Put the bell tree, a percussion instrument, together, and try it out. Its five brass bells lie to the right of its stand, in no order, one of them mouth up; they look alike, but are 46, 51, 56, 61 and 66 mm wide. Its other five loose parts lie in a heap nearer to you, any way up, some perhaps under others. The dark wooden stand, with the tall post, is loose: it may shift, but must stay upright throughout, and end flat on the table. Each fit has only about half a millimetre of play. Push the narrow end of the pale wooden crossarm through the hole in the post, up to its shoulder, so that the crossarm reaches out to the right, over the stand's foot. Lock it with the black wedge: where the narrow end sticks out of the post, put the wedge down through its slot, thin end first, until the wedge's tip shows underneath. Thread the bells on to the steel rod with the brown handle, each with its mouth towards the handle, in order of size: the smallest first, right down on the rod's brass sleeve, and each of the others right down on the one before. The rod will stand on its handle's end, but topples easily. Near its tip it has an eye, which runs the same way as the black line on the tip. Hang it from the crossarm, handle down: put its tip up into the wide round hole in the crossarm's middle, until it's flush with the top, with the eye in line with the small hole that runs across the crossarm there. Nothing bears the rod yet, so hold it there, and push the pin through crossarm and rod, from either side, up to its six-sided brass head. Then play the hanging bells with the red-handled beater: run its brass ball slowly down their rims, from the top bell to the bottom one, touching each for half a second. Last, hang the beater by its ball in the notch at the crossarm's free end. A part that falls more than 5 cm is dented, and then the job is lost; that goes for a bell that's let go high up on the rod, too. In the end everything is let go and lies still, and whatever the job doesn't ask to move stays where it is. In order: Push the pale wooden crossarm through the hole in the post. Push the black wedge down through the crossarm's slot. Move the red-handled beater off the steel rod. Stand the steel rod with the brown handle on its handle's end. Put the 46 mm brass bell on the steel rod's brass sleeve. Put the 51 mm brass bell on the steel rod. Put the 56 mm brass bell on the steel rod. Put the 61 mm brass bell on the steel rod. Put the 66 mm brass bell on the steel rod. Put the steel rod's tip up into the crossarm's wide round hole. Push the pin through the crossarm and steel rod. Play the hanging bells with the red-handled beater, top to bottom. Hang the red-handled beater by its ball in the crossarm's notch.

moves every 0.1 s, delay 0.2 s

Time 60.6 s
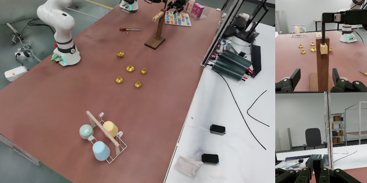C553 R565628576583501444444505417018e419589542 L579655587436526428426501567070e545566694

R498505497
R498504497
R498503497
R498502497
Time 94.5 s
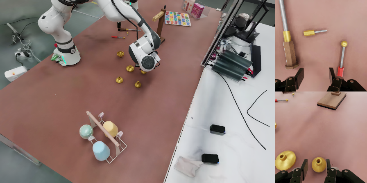C553 R523695456506570571600500491042e437579464 L467703590489599501498501400057e500558673

L513491523498496513500
L510492519497496512500
L509492516497496510500
L507493512497497508500
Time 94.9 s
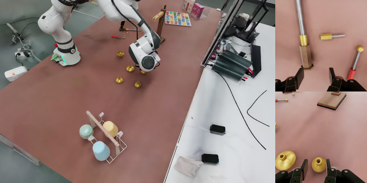C553 R523695456506570571600500491042e437579464 L472702599474596501502502400057e506555679

L506493508498497506500
L505493505498497505500
L504493504498497504500
L504493504498498504500
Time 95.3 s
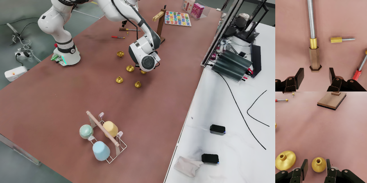C553 R523695456506570571600500491042e437579464 L474702603466594500504502400057e508554682

L504492505498498504500
L504492504499498504500
L503492501
L501493499
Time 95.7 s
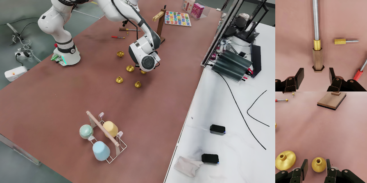C553 R523695456506570571600500491042e437579464 L475701606462592499505501400057e509553683

L499493497
L498493496
L499493496
L500494496
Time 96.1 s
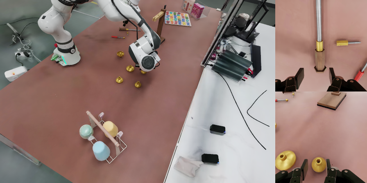C553 R523695456506570571600500491042e437579464 L475701606461592499506502400057e509553684

L501495498
L501497499
hold
hold
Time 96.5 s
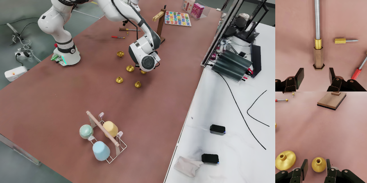C553 R523695456506570571600500491042e437579464 L475699605461592498507501400057e508552685

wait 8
L497510498
L495518498
L494524498
L493529497
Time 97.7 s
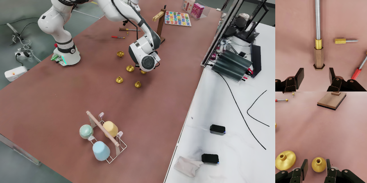C553 R523695456506570571600500491042e437579464 L475700606461592498507501400057e509552685

L494528496
L495526496
L496521495
L497517494
